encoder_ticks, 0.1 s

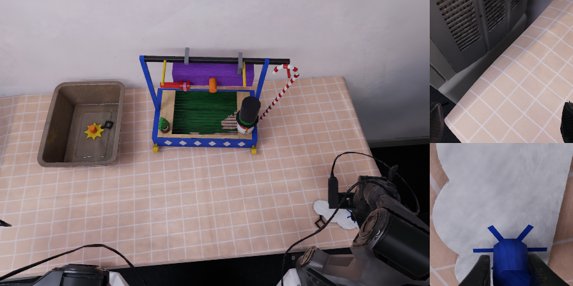R joints -38 87 -29 -28 33 -91, 136 -481 26, -9 -30 -95, 97 -25 -1, 21. L joints 83 56 -52 -29 60 45, 124 519 272, 48 48 -73, 70 -71 -2, 80. Camera 4 -29 856, 43 -5 -90, -8 -100 2
1617,3042,1713,1726,2418,1010,21,2997,2685,1453,1714,2733,2564,80

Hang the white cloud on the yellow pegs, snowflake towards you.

1616,3033,1712,1735,2424,1002,0,2997,2685,1453,1714,2733,2564,80
